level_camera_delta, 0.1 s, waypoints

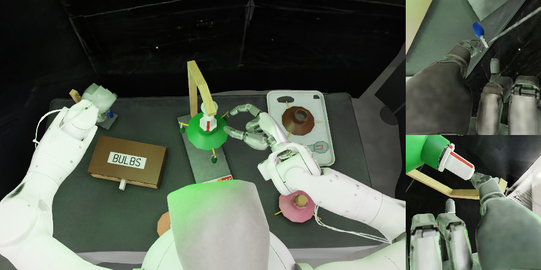R 81 824 395, -91 31 28, -35 -20 -92, 46, tips -52 -67 200, -49 -123 200, -26 -78 97, -6 -80 91, 13 -86 81. L -326 1019 547, -22 93 30, 26 -25 94, 27, tips -45 78 195, -45 114 195, -25 79 97, -4 81 92, 15 86 82. Camera 1169, 0 92 40, 100 0 0

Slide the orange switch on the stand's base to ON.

R500500501500500500503t500499500i500501500m500500500l500500500 L499480500500500500503t500501500i500500500m500500500l500500500
